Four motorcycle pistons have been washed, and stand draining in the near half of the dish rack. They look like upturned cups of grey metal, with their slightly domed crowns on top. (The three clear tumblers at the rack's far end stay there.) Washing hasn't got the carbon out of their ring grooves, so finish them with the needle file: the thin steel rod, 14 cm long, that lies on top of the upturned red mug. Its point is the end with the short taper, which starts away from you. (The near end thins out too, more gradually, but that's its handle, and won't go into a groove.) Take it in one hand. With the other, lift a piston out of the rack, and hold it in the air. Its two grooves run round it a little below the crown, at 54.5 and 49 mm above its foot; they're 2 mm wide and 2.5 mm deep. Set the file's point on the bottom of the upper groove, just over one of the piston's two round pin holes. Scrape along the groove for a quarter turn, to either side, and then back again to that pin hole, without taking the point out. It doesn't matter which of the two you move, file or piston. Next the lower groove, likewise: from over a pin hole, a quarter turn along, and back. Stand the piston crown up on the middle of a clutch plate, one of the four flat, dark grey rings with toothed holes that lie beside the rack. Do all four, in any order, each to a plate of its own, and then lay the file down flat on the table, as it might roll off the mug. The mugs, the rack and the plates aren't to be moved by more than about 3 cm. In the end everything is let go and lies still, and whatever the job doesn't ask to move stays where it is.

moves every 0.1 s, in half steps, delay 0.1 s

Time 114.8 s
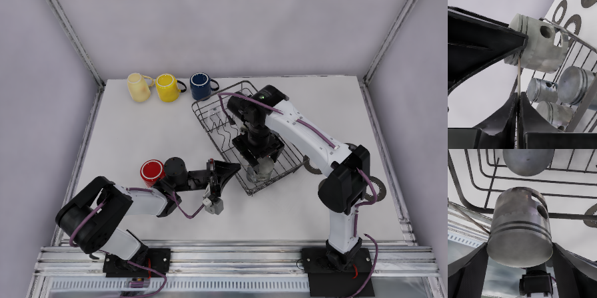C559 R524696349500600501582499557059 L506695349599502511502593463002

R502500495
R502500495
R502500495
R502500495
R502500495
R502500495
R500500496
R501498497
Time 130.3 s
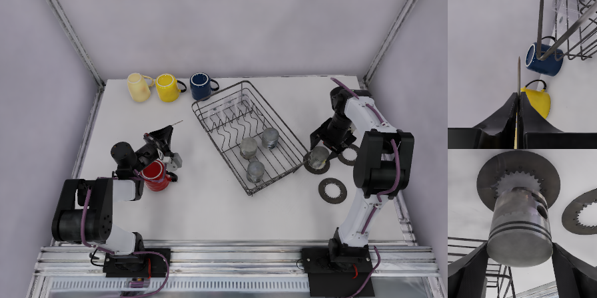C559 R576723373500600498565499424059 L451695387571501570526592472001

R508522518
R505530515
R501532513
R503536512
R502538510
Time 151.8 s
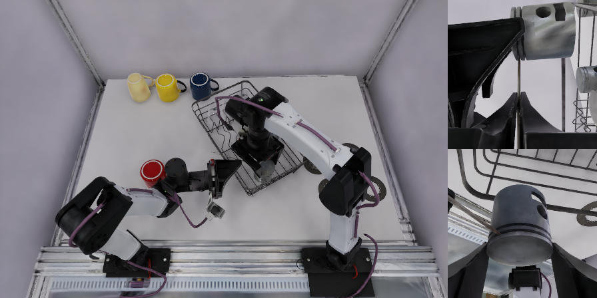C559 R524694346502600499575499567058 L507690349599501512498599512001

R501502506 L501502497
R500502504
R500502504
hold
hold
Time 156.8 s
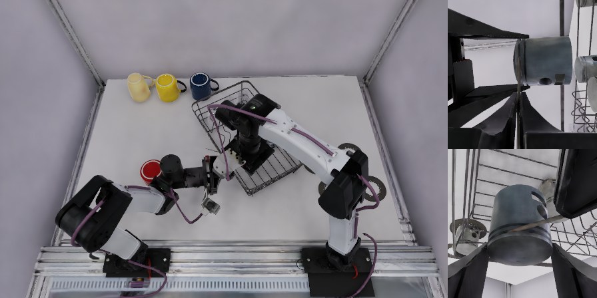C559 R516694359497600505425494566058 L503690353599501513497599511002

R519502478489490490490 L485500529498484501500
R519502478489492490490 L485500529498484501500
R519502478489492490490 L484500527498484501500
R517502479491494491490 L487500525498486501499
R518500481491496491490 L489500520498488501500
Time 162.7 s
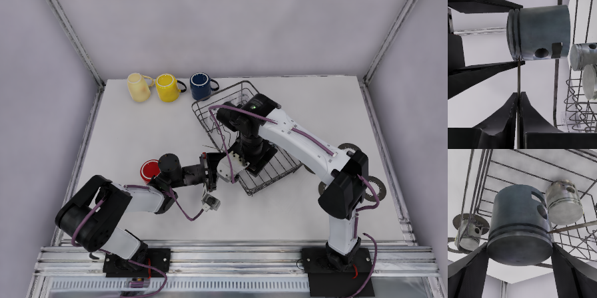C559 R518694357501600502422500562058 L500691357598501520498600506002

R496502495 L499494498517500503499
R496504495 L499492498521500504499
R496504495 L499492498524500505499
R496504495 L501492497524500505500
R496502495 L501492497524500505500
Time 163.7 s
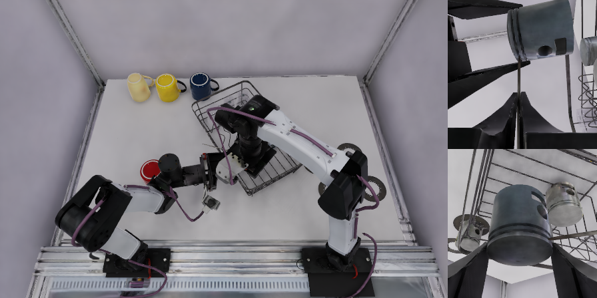C559 R518694356501600502422500562058 L501690356598501520495598518002

L500500500490500498499
hold
hold
hold
hold
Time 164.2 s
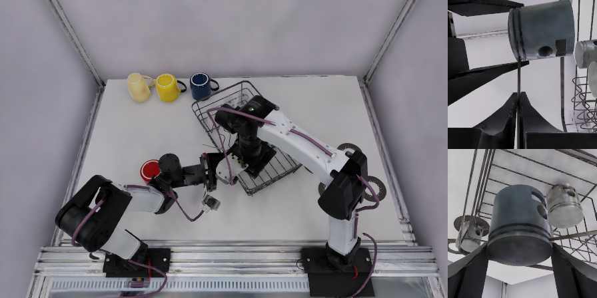C559 R518695356501600501422500562058 L501690356598501520496599512002

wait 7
R499498498498504501490 L501498497
R502498499500506500490 L501498497497500499500
R503498497500520500490 L503498497
R506498493500534500490 L506498493497502499500
R508498490500548500490 L509498491
R510498489500556500490 L510498489500504500500
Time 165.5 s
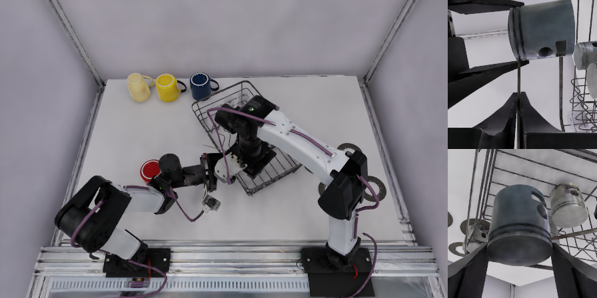C559 R518695355501600500427500568058 L501691356598502520496599511001

R512498488500562500490 L509498487500506500500
R510498489503564501490 L509498487
R510498489502564499490 L511498486502506499500
R510498489504566498490 L511498486502506499500
R511496491502564499490 L510498489
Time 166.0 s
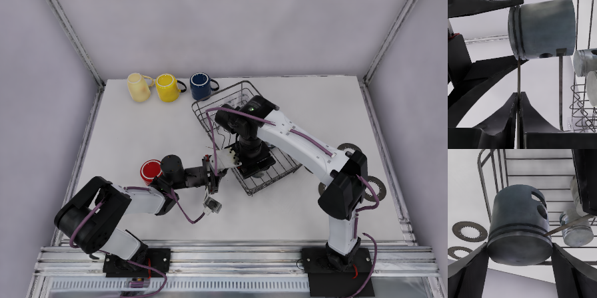C559 R520695352500600499454501589058 L503690354598502517496599511001

R509498491504564498490 L510498489502506499500
R509496491504564498490 L510498489
R510498493504564498490 L510498489
R511498495504564498490 L509498487502506499500
R512498497504564498490 L510498489
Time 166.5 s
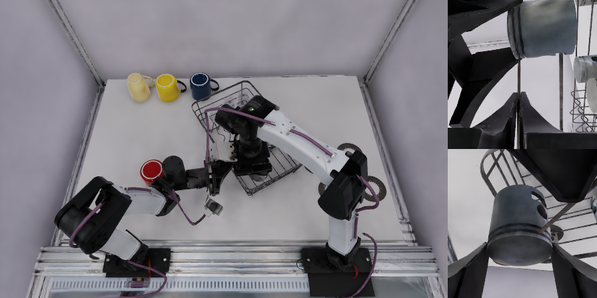C559 R521695349501600499487501599058 L504690352599502515496599511001

R511498500504564498490 L508498490
R511498500504564498490 L507498490502504499500
R509498500504564498490 L507498490
R507498501504564498490 L507498490502504499500
R508498503504564498490 L506500493
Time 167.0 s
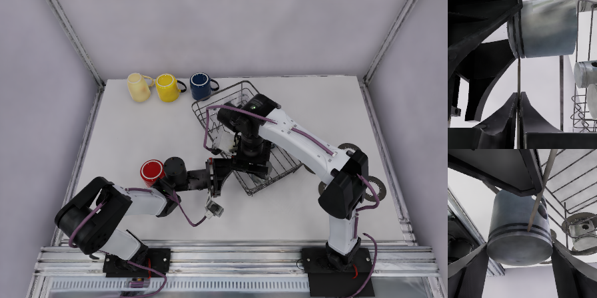C559 R522695347501600498522501598058 L505690351599502513497599511002

R506498504504564498490 L506500493
R507498506504562498490 L504500494
R505498506504562498490 L504500494502504499500
R505498506504560498490 L503500497
R503498507504560498490 L503500497
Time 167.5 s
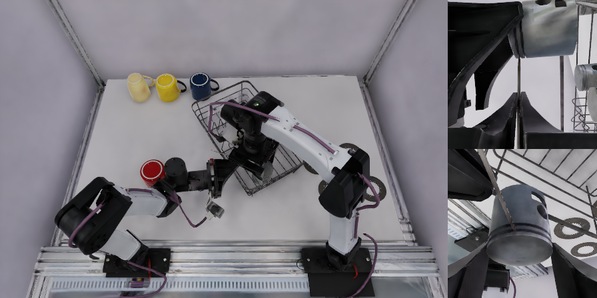C559 R523695345501600498553501585058 L506690350599502512497599511002

R504498509504554498490 L503500497
R505498511504548498490 L503500497
R506498513504532498490
R508498514504518498490
R508498514504510498490
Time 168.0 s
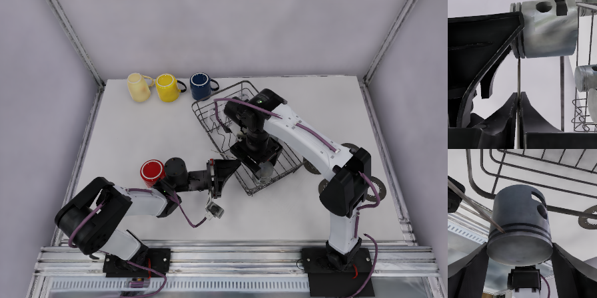C559 R523695345500600498573501569058 L506690349599502512497599511001

R506498513505506498490
R506498513505506498490
R506498513505504498490
R506498513505504498490
R505498511505504498490
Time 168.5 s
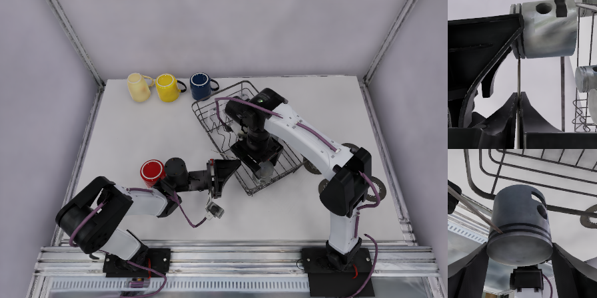C559 R523695345500600498574502567058 L506690349599501512497599511001

R504498509
R502498510
R501498508
R501498506
R501498506
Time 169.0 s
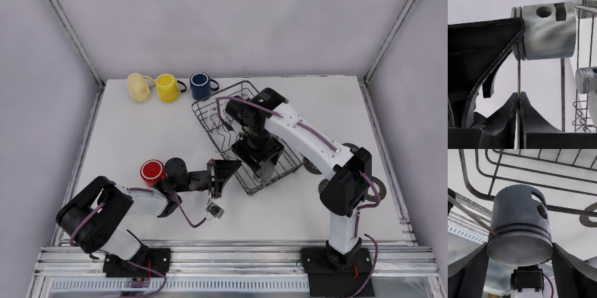C559 R524695346501600499575500566058 L506690349599501511498599512001

R500498504
R499498503
hold
hold
hold
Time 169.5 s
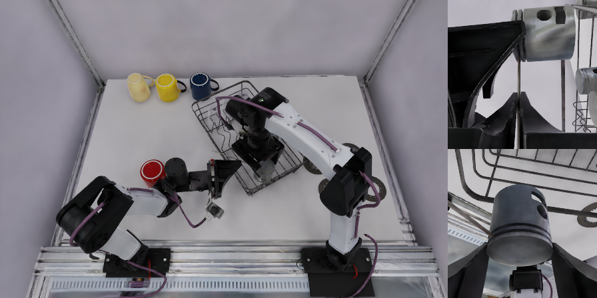C559 R524695347501600500575499566058 L507690349599501511498599512001

hold
R497500499498490501490 L499502503496498500500
R500500500498482501490 L497502503491498500500
R500500500498470501490 L498502505491498500500
R499500498497460499490 L498502505493498499500
R498500496497448499490 L498502505494498501500
R496500495497440499490 L496502506494498501500
R496502495497434497490 L496504506494498501500
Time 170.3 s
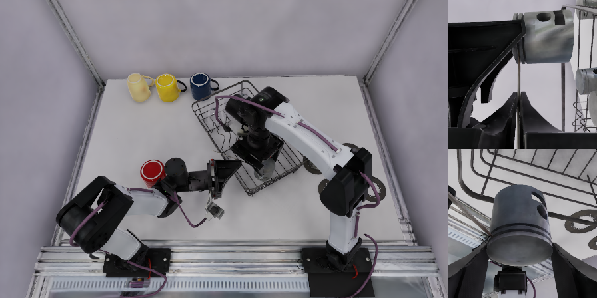C559 R525694348500600501564499577058 L507690349599501511498599511002

R493502494497432497490 L496504506494498501500
R492502497497430497490 L496504506
R493502499497430497490 L494504507
R493502499497430497490 L493504510496496502500
R491504500497430497490 L492506510496496502499
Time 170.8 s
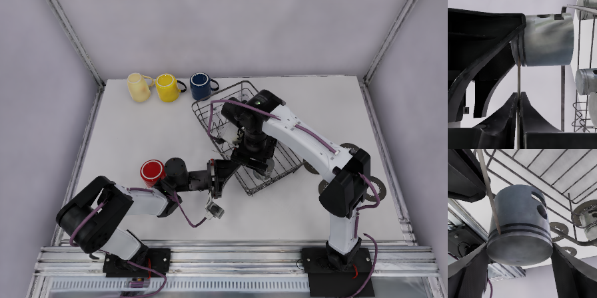C559 R524694349501600502534498594058 L507690349599501510498599510002

R489504500497430497490 L491506513496494502500
R489504500497430497490 L488506517496494502499
R487504501495430498490 L487506519496492502500
R487504501495428498490 L485506520496492502500
R486504502495428498490 L485506520496492502500
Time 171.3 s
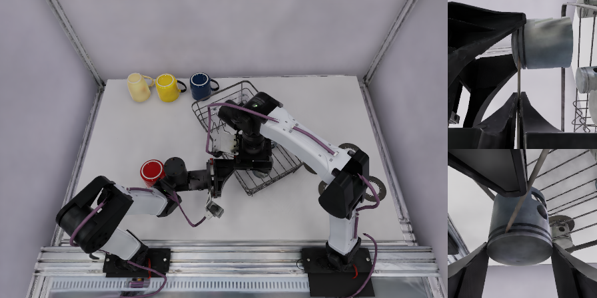C559 R523694351501600502498498600058 L506690350599500511498599510002

R486504502495428498490 L485506520496492502499
R484504503495428498490 L483506521496492502500
R484504503495428498490 L483506521496492502500
R482504504495430498490 L483506521496492502499
R482504504495430498490 L485506520496492502500
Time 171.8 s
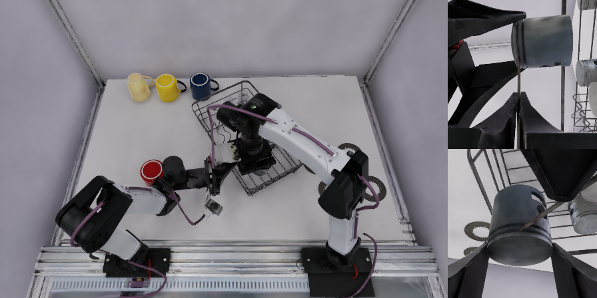C559 R522694354501600502461498592058 L504690352599500514498599510002

R481504502495430498490 L485506520496492502500
R479506503495430498490 L483506521496492502499
R481506502495434498490 L481506522496492502500
R481506502495440498490 L483506521496492502500
R486506498495458498490 L486506517495492502499
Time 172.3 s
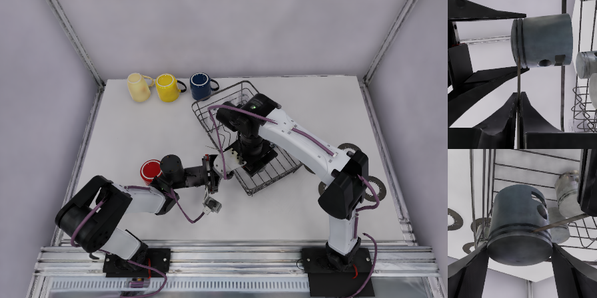C559 R520694356501600502432499573058 L502690354599500517498599510002

R490506493496474500490 L489506514496494502499
R491506491496486500490 L490506511495494502500
R493506490496490500490 L490506511494496501500
R494508487496492500490 L492508510494496501500
R495508489496492500490 L492508510495496502500
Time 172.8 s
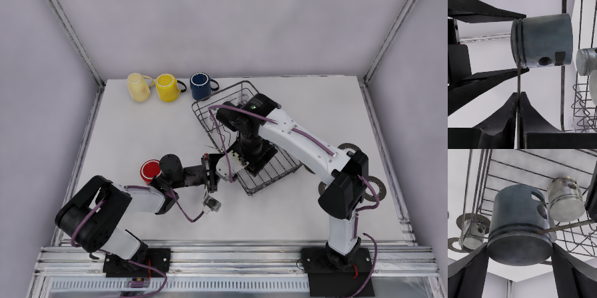C559 R519694357501600503424499565058 L502690355598500518498599510002

R495508489495494498490 L494506507
R497506488495496498490 L495506504
R498506490495496498490 L499506503
R497506493 L499506503
R499506494 L500506500
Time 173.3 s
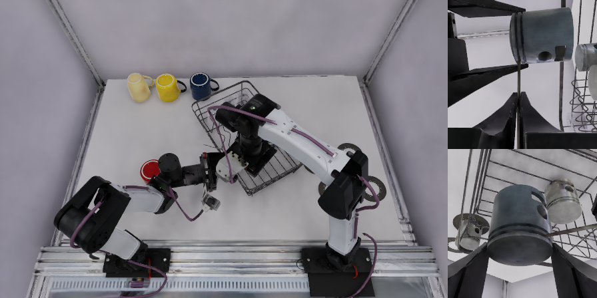C559 R518694357501600503422499563058 L501690356598501519497600509002

R498506495 L500506500
R498506495 L500506500
R498506495 L500506500
R498506495 L500506500
R498506496 L500506500
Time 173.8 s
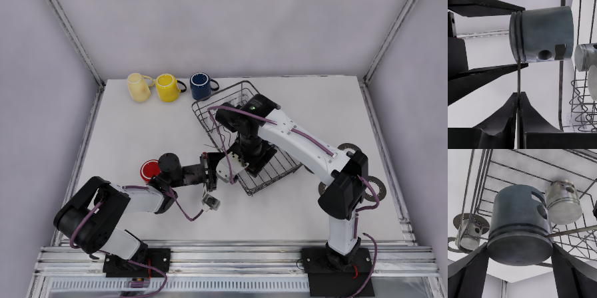C559 R518694357501600502422500562058 L501690356598501519497600509001

R498506496 L500506500
R497506497 L500506500
R497504499 L500504500
hold
R501502506
R501500506
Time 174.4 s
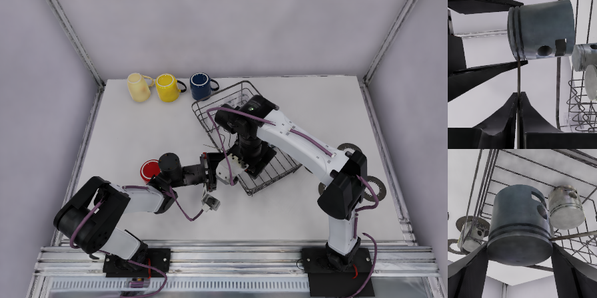C559 R518694355502600500421502562058 L501690356598502519497600508001

R502500505
R502498505
R502500505
R502500505
R502498505
R507500516503490501490 L494500507502496499500
R512500526503478501490 L490500511
R509498525503478501490 L490500511
R516498526502482499490 L486498513502494499500
R522496521501488497490 L488498512502494499500
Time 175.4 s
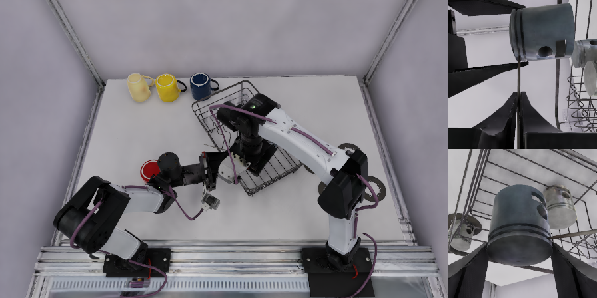C559 R517695358500600501417499556058 L500691357598502521496600507001

R522496514500492496490 L490498511
R521496512500494496490 L489498509
R520496511 L491498509
R519496507 L492498506
R518496505 L495498504
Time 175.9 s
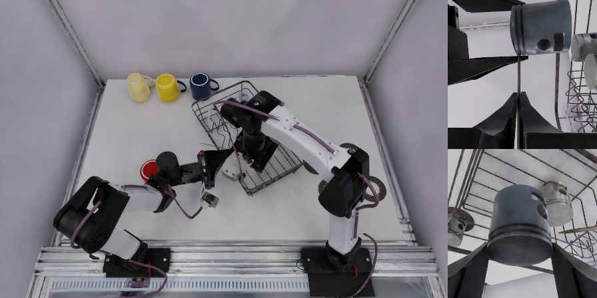C559 R519695360499600501414499551058 L498691359597502523496600507001

R517496499500512496490 L500502500487500495500
R517496494498524496490 L503508497473500493500
R514496492499524498490 L505508496473502493500
R510496489498520496490 L506506493480502494500
R509496491500514496490 L506502493489502496500
